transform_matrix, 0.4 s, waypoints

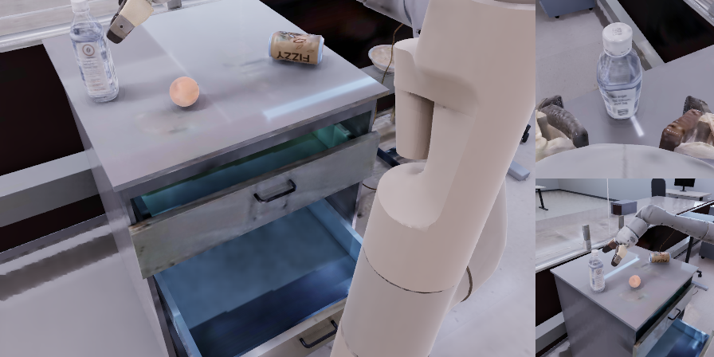R 606 224 150, 29 71 -64, 92 -39 -1, 120. Camera -255 369 511, 65 -35 -68, -48 -88 0
matrix: 0.251 0.923 0.292 0.606 0.590 -0.385 0.709 0.224 0.767 -0.005 -0.641 0.150; gripper: 0.120

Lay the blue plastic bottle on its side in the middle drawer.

matrix: 0.244 0.925 0.291 0.617 0.590 -0.380 0.713 0.253 0.770 -0.002 -0.638 0.126; gripper: 0.116
